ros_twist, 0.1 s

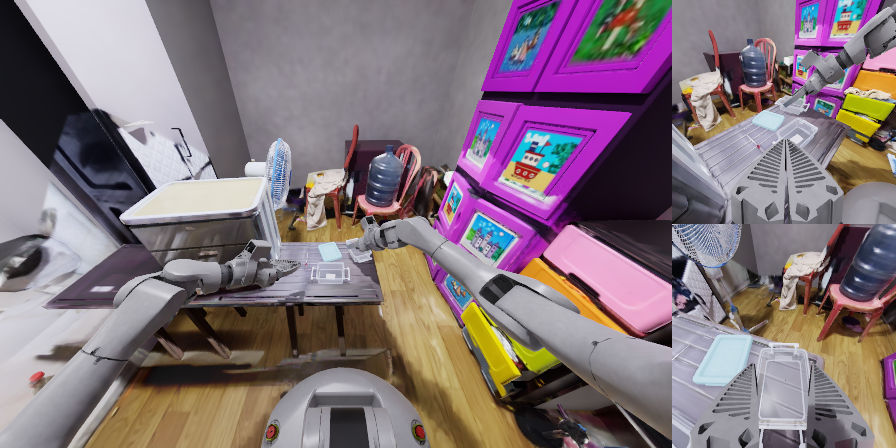R 721 -74 50, 65 24 -72, 34 -94 0, 90. L 513 169 140, 61 -60 -53, -70 -71 0, 0. Base. Camera 46 27 658, 81 0 -58, 0 -100 0

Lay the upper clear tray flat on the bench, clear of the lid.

right_twist: {linear: {x: 0.000, y: 0.000, z: 0.000}, angular: {x: 0.00, y: 0.00, z: 0.00}}
right_gripper: {position: 0.114}
left_twist: {linear: {x: 0.000, y: 0.000, z: 0.000}, angular: {x: 0.00, y: 0.00, z: 0.00}}
left_gripper: {position: 0.000}
cmd_vel: {linear: {x: 0.000, y: 0.000}, angular: {z: 0.00}}
